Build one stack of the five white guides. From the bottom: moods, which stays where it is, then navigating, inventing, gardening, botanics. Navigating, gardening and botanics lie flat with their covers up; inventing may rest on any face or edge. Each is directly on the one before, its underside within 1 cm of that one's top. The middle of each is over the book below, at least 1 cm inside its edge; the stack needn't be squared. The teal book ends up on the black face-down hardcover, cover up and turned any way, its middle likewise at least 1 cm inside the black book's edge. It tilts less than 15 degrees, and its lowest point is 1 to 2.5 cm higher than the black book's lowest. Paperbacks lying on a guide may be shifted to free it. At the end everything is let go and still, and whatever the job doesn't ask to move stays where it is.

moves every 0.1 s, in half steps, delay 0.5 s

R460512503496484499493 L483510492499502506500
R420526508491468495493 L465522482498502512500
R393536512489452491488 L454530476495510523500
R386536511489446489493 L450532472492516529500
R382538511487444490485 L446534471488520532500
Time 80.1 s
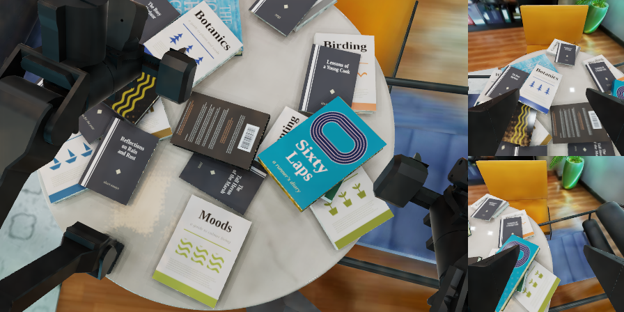C578 R577625273535565567589499455086 L475624322533565568590499457086

R384534511489444489495 L446534471488520532500
R388536508489444489484 L444536469486520530500
R386538509491444489495 L439538468485522528500
R386538509492444487484 L437540464483524526500
R384538509492444487495 L435542464481522525500
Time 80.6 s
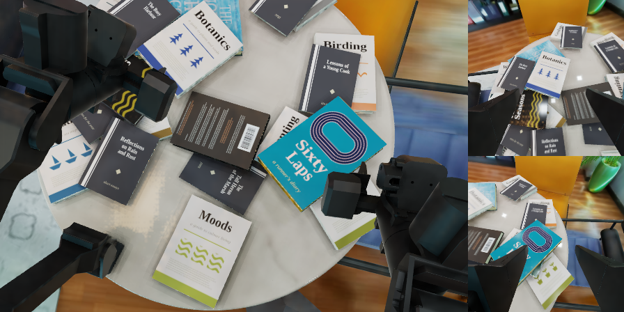C578 R555632275515569570599491488064 L466630317527573563586512450086

R384538509492444487483 L435542464480520521495
R382538509493442489495 L435540464480520519495
R380538511494444489484 L435542464479520513500
R378536512496444488495 L433542464479518509500
R380538509496446488485 L435542464482516504500
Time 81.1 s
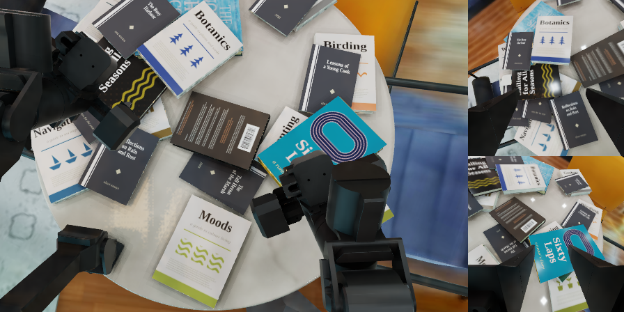C578 R526641277488575565591482537039 L450639309518586548570523432086

R380538509496446488500 L435542464482514502500
R380540509498448488487 L435542464483512496500
R378538510501450490500 L435542464485510494500
R378538510499452490500 L437542464491510489500
R378538512499454490500 L437542466492510487500
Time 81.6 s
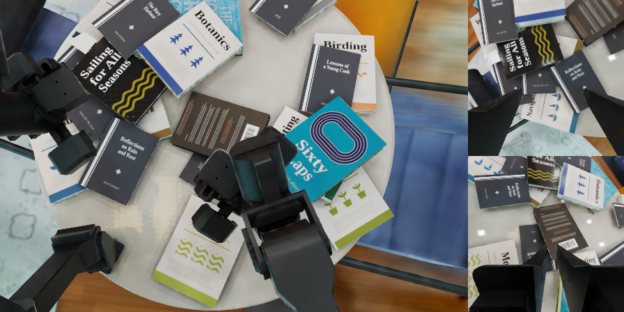C578 R497652278467581549560478577012 L433649300513595529555518418081

R380538509499456492500 L437542466496508484500
R380540509501456492500 L437540466498508484500
R382538509501458492500 L441538467502508484500
R382536509501458492500 L446534471506508483500
R402530507499466494500 L455526480508506487500
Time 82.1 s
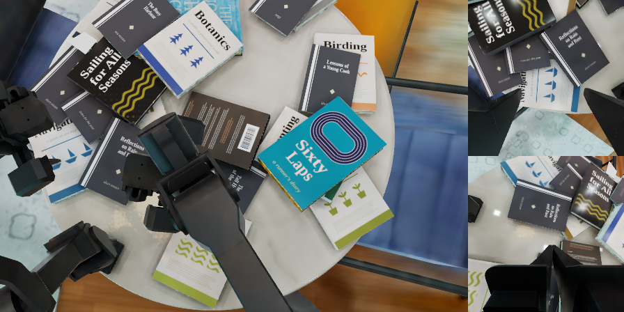C578 R467662280457585530519476595000 L417660290521596516547505412081

R424524508499474496500 L465522482507504489500
R460514505500488498500 L483512492503502494500
R488504502 L494504499
hold
hold
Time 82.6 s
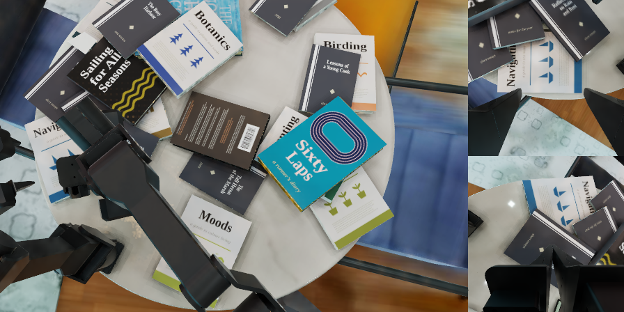C578 R438673282455588513482476595000 L403669283535592516541500409081

hold
hold
R501520510
R509542521
R508544515
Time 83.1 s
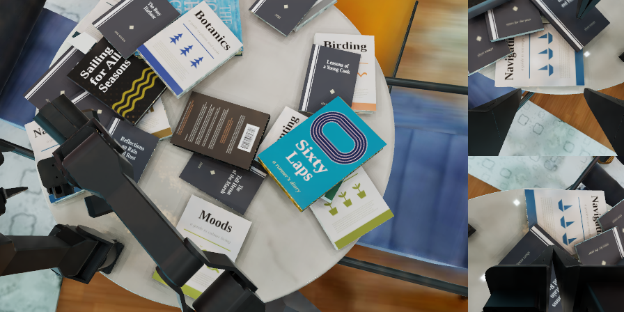C578 R431676283455589509473477594000 L399671281539591517539500408081

R504536503
R502528498
R502528498
R517518488
R529512478
R538514469
R542514466
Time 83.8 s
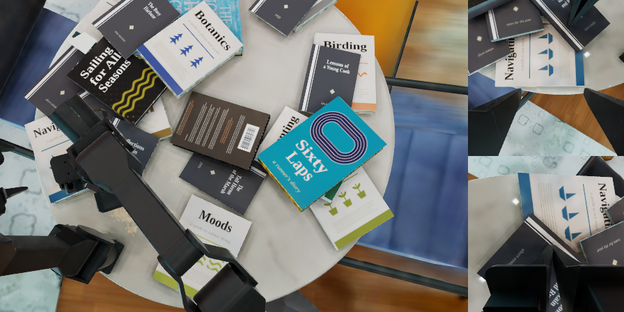C578 R432684285455589509474477594000 L399671281539591517540500408081

R546512466
R548514466
R548518466
R546520466
R526488481
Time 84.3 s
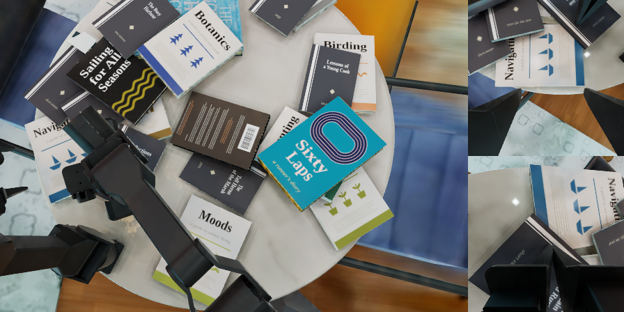C578 R437685281453588510474476594000 L399671281539591517540500408081

R503450496
R487448526500498502500
R478464547
R472484562500494502500
R470494564498490502500
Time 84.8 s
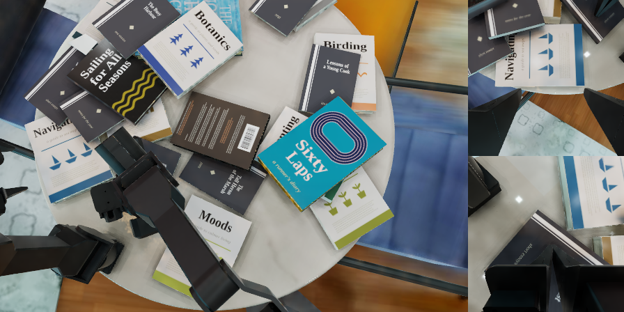C578 R448688273454589509474477594000 L399671281539591517540500408081

R468498565498488502500
R468498565497488504500
R481502539498494502500
R494500513
hold
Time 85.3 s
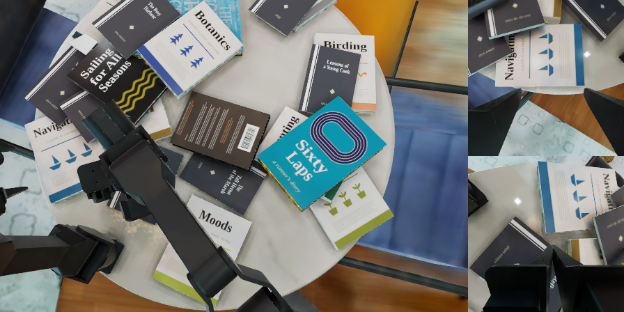C578 R444679282453588508472477593000 L399671281539591517540500408081

hold
hold
hold
hold
hold
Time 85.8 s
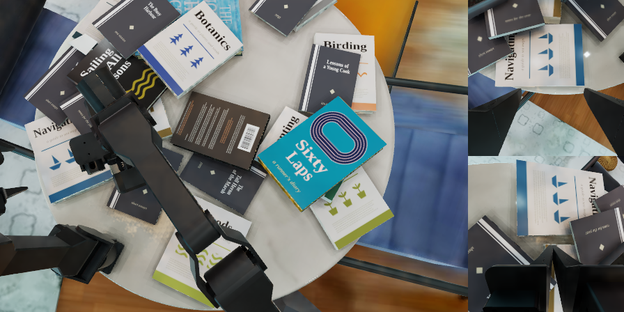C578 R439680292451587503467478592000 L399671281539591517540500408081

hold
R500516486496500499500 L495528495499500504500
R501534474492500497500 L493558489497498508500
R499542476494502497500 L493572489497498510500
R496536482496500499500 L495570491497498508500
R497532492 L501558496
R496530497 L504550499
R489516495 L510528503
R483502492 L515510506
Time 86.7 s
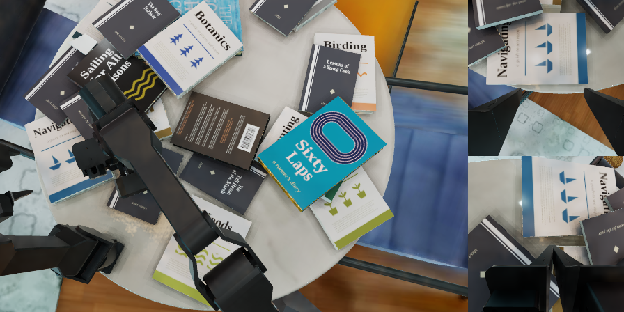C578 R440684289453588500467482592000 L399678280536592516540501408081

R482496488 L515500504
R483492490 L512500500
R479494477 L504500483
R475496463 L496500468
R473498451 L493502461
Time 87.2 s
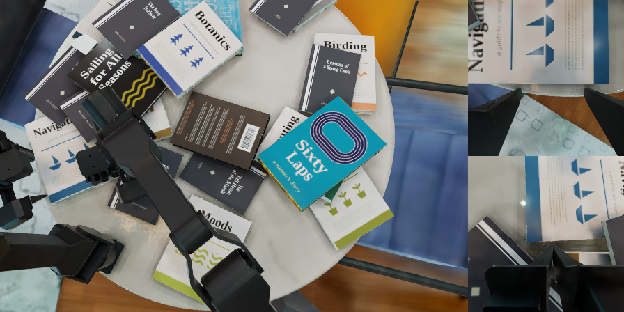C578 R438691287453588500467483593000 L399690279532593516541501409081

R473498451 L493502463499502496500
R497496480 L487502477
R521498507 L479500495500500498500
R509496535501508504500 L488500504
R489496552501520504500 L493500505
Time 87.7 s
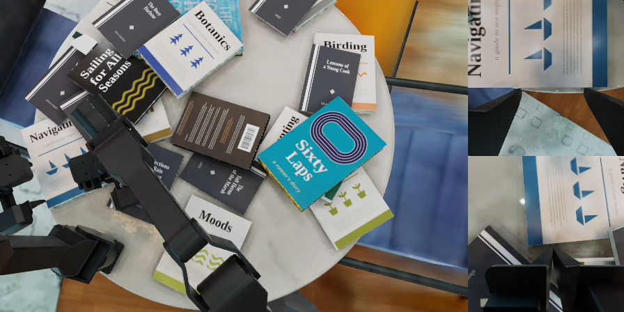C578 R436691284455589501468483593000 L399690276530594515541502409081

R476496564501528506500 L498502502
R472496566499530506500 L497502504
R475504538501518504500 L503502506
R477510509500506502500 L509502505
R472506484 L514500502
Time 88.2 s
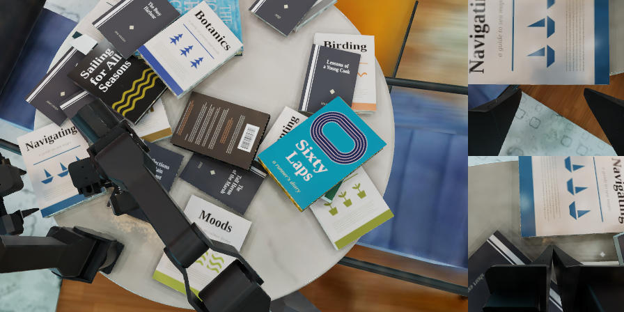C578 R435690284453588502471482594000 L396690272533593515541501409081

R469494480 L518502502
R478490483 L516502502498502498500
R477490481 L518502500
R476492467 L512502482
R473490451 L508500465
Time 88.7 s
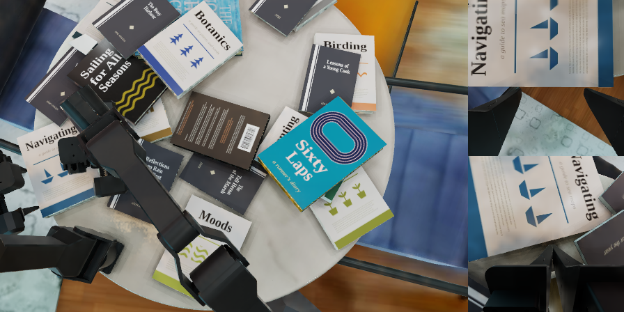C578 R429691293451587510486481597000 L396690273532593515541501409081

R475474447 L503482463
R478458452501496504500 L506464471
R482434468501496504500 L510442487
R483418480501496506500 L510430497
R484442486499494506500 L510454503
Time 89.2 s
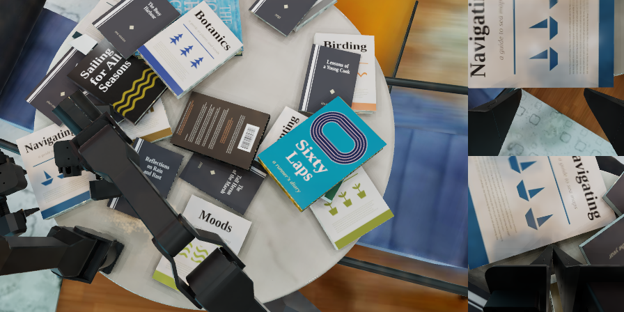C578 R428691291455589512489481598000 L396690271529595514541501409081

R484472488501494504500 L510486503
R482490486501494504500 L510502503
R482492486499496504500 L510502501
R484494486499496504500 L512500500
R482492484501496504500 L510500503
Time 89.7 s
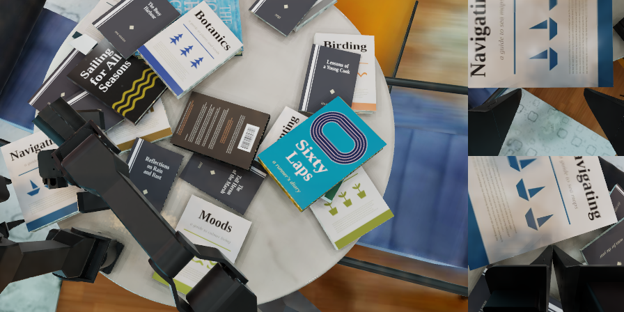C578 R427681286456589512489481598000 L395678266530595514541500409081

R484492486501494504500 L512502502
R482490486501494504500 L510502503
R484488488501496506500 L510500501
R482490486499494506500 L510500503
R482492484499494504500 L510502503
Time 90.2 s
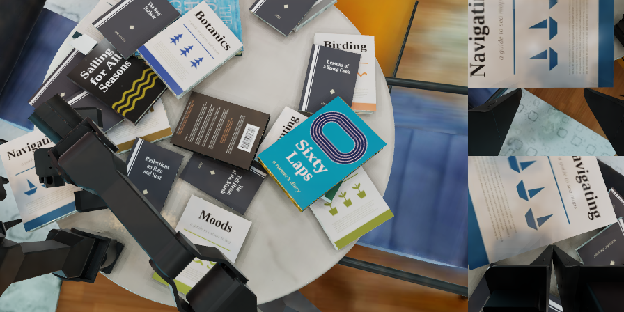C578 R427680286456589512489481598000 L395678266530595514541500409081

R482488486501494504500 L510502503
R482490486501496504500 L510500501
R482488486501496506500 L510500501
R482490484501494506500 L510500503
R482492486499494504500 L510502503
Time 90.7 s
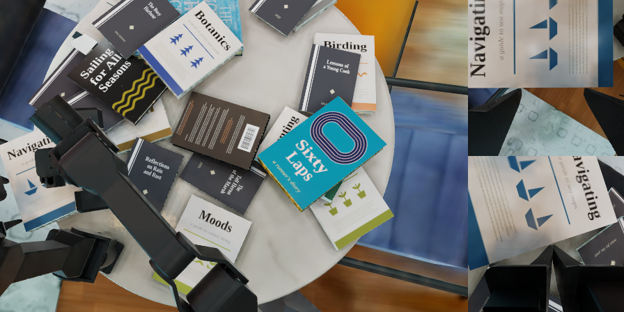C578 R428680286456589512489482598000 L395678266530595514541500409081

R482490486499494504500 L510500503
R482490486501496504500 L510500503
R484492486501496504500 L512502502
R482490486501494506500 L510500501
R484490486499494504500 L510500501
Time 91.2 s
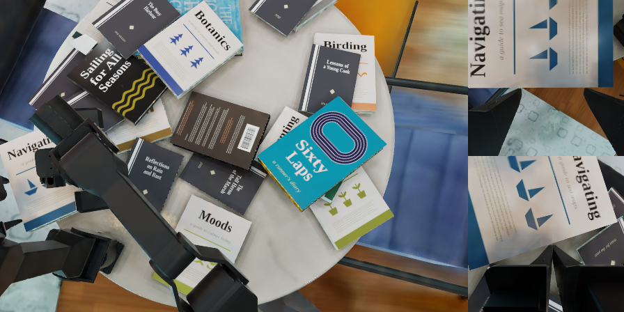C578 R427680286456589512489481598000 L395678266530595514541500409081

R519478508499502504500 L540488529501508496500
R552466530497510504500 L568476558501514496500
R572464541497512504500 L586470572501518496500
R572458541497512504500 L588468573501518496500
R581464532496514502500 L593472563501520496500
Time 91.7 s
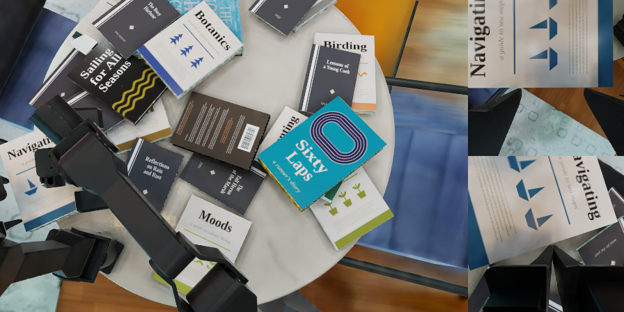C578 R427680286456589512489481598000 L395678266530595514541500409081

R586466523497514504500 L598474554501520496500
R591476500497514504500 L603480533501520496500
R593482488499516504500 L605484517499520496500
R589490468498514502500 L601492499501518496500
R584494461496514502500 L595496488501518496500
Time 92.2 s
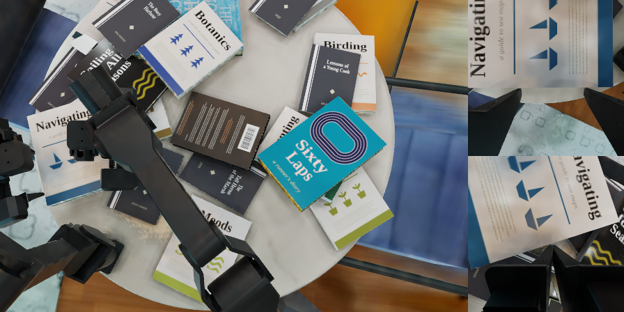C578 R445673296457589515501484599000 L410672280531594510530500404081

R580498451497514504500 L594500476499518496500
R581502443497512504500 L593502470499518496500
R578506435497512504500 L590504462501516496500
R572506434499512504500 L585506457501516496500
R563506429499512504500 L576508450500516498500
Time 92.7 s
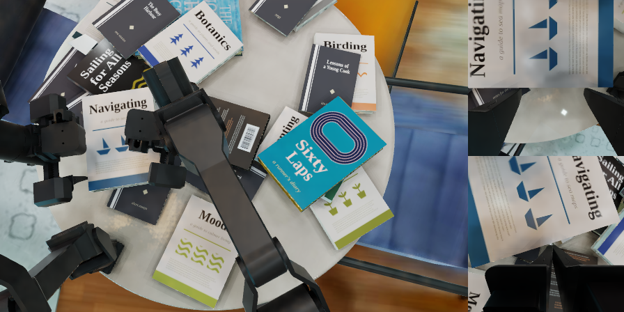C578 R470669295460589519517486598000 L434668286533594505514500401081

R557506426499514504500 L570506449500516498500
R547508423499512504500 L561508444500516498500
R540510422496512502500 L553508443501514496500
R530508421498512502500 L545508440501514496500
R524508422499512504500 L538508439499514496500
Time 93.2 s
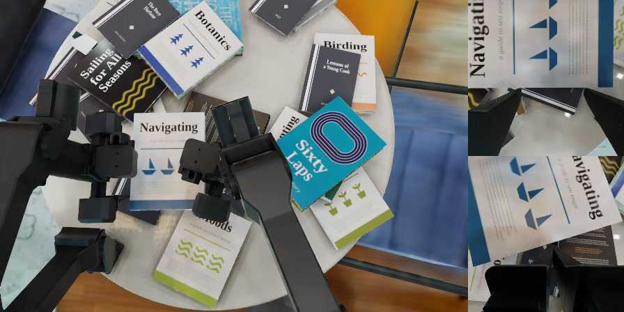C578 R492670281462590523531489595000 L455669276534594500499500400081

R518510423499510504500 L532508439500512498500
R513510428499508504500 L529508440500510498500
R511508432499508504500 L527506444499510496500
R510506436499508504500 L526506448499510496500
R508508438499508504500 L526506448499510496500
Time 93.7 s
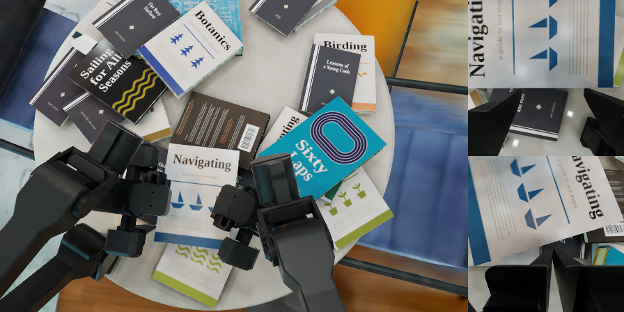C578 R505672262464590526543491590000 L467672262533594496486501401081

R508510440501506504500 L523506447499508496500
R504526453501504504500 L521522459499506496500
R502542467500504502500 L518540471499506496500
R498538484 L512536486
R497524494 L505522495
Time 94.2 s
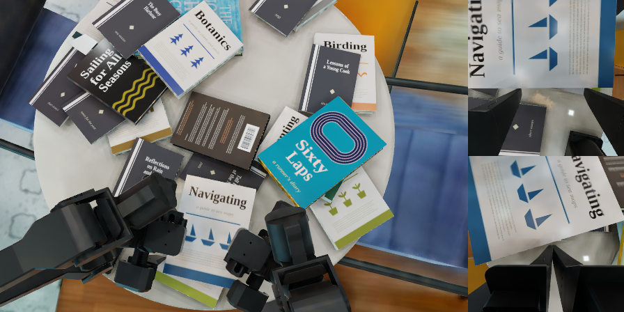C578 R510675244466590527551493586000 L472675248532595493477501403081

R496512501 L502514500
R498512498 L500512500500500498500
R501508496 L496508501
R503504496 L492506503498498498500
R507502495 L490504503
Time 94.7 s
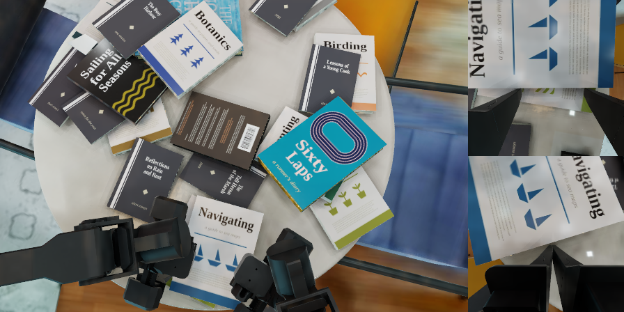C578 R512682235468590528555493583000 L474682241532595492473501404081

R512502496 L486502504
R508500497 L490500501
L496502501
hold
hold
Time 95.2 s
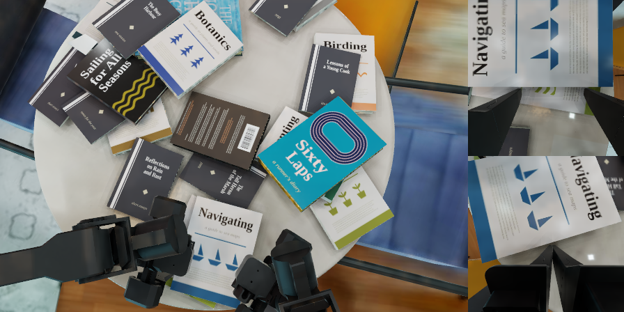C578 R512684234465589529554494584000 L474684241534594491474500403081

hold
hold
R504476499500500500514 L494458503502506500488
R508452497498500498508 L490418503502512502488
R510428501498500496521 L507398521504512503483
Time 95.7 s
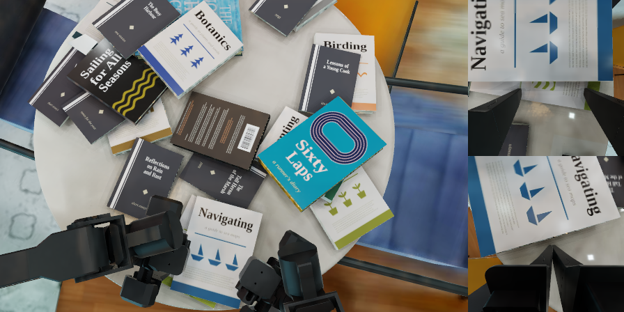C578 R513684234464589529554494584000 L473685241534594491473500404081

R512418500495498495510 L525400539504508503491
R530428516493510493526 L555440567504506503479
R545442533493520493513 L578478585502508502493
R558470547493526493523 L587500594502512502477
R565488554493528495513 L587502594502518502494
R568500556491524495524 L589500593500522500478
R566500558491522495513 L589498593500526498494
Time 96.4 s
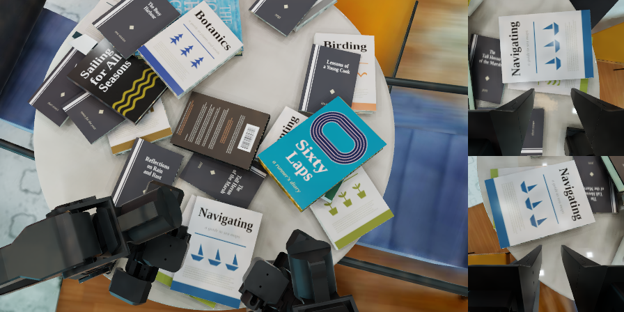C578 R516670234467590527554495584027 L475665247532594491467502406048

R564502560491518495520 L591498593500528498480
R564500560491516495509 L590500591500530498500
R564500558492514497507 L590500591499532496500
R566500558492512497500 L588498591501534494500
R561502553492508499500 L586506590499534494500
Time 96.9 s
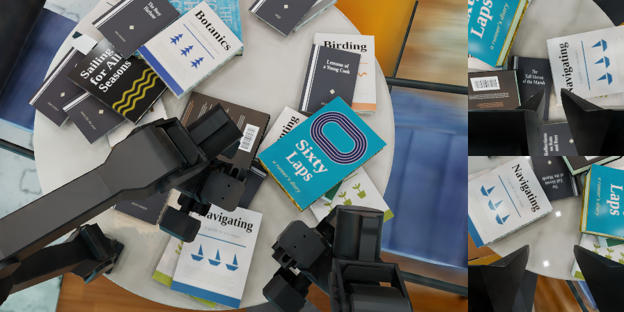C578 R530665246477594526571498571065 L496665270528595487455502411012

R557500549494506499500 L584514590499534494500
R544500541494504499500 L568528570499528494500
R534500532496504499500 L551536552499522496500
R518500516 L525522525500512498500
R505502505 L507504507
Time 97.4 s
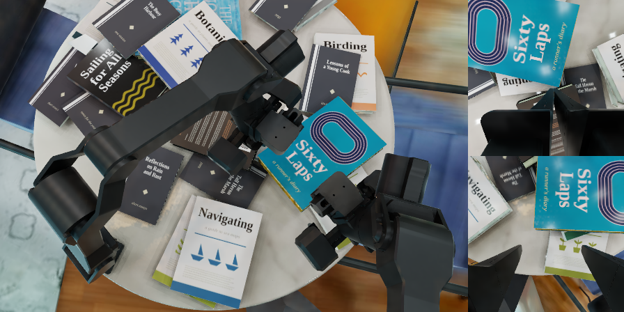C578 R546665261483596521579501561080 L519666293527594479433502426000

hold
hold
hold
hold
hold
